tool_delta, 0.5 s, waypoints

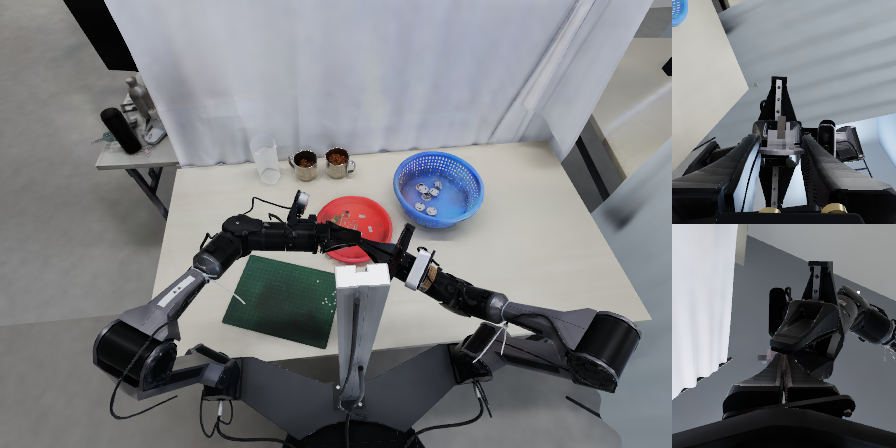R 55 618 342, -87 -29 40, -47 23 -85, 2. L 32 609 350, 99 15 6, 16 -93 -32, 33. Camera 972, 0 85 53, 100 0 0

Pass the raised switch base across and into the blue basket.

R498500501500500500498 L499499500500500499512
